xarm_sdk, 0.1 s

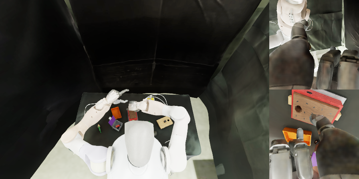R 483 39 110, 32 3 -95, -30 -95 -13, 31, tips -47 -77 199, -43 -115 198, -22 -78 97, -3 -80 91, 16 -85 80. L 497 83 350, 34 -87 -36, 56 -12 82, 81, tips -56 52 198, -55 148 198, -25 78 97, -3 80 93, 15 86 83. Camera -113 10 1352, 56 0 -83, 0 -100 -1
right.set_servo_cartesian([482.6, 39.2, 109.9, -172.1, -17.1, -19.8])
right.set_gripper_position(277)
right.move_thumb(-46.7, -76.7, 199.3)
right.move_index(-43.0, -114.7, 197.9)
right.move_middle(-21.8, -78.3, 97.4)
right.move_ring(-2.6, -79.8, 90.8)
right.move_little(15.7, -85.5, 80.3)
left.set_servo_cartesian([496.8, 83.0, 350.0, 113.7, 26.7, 32.6])
left.set_gripper_position(703)
left.move_thumb(-56.4, 52.2, 198.0)
left.move_index(-55.1, 147.8, 198.0)
left.move_middle(-24.7, 78.4, 97.3)
left.move_ring(-2.9, 80.1, 93.3)
left.move_little(15.0, 85.5, 83.0)

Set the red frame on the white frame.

right.set_servo_cartesian([469.6, 39.7, 95.1, -180.2, -25.1, -5.3])
right.set_gripper_position(293)
right.move_thumb(-46.5, -77.0, 199.2)
right.move_index(-42.8, -114.2, 197.8)
left.set_servo_cartesian([496.9, 83.1, 350.1, 113.7, 26.8, 32.6])
left.set_gripper_position(720)
left.move_thumb(-56.2, 52.6, 198.0)
left.move_index(-54.7, 147.0, 198.2)
left.move_ring(-2.8, 80.1, 93.4)
